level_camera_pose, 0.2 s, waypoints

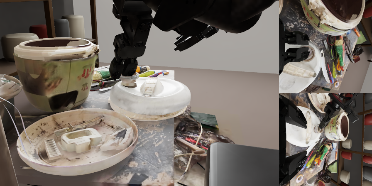R 114 181 921, -82 55 11, 13 -2 99, 82. L -62 258 846, -24 83 51, 90 0 43, 9. Camera 355, 0 35 94, 100 0 0
R528545480418555511513498599082 L484564462476583551590500543009

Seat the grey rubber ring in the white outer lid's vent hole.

L484567462476583551590500543000
